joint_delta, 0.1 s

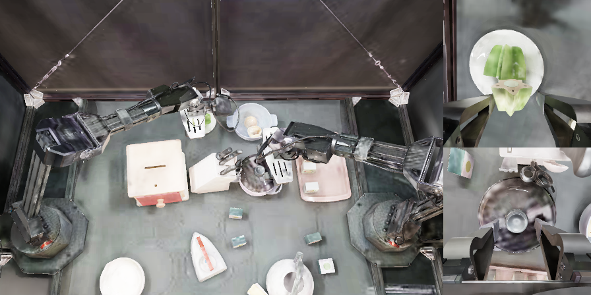R joints -29 2 26 9 53 136, 155 -125 88, -3 20 -98, 99 17 0, 45. L joints 40 35 -13 5 65 25, 327 79 25, 12 0 -99, -98 -18 -12, 52. Camera -169 1 1036, 38 -1 -92, -2 -100 1

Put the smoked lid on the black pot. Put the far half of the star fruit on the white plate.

R497482487501528501501 L504474488504506502501
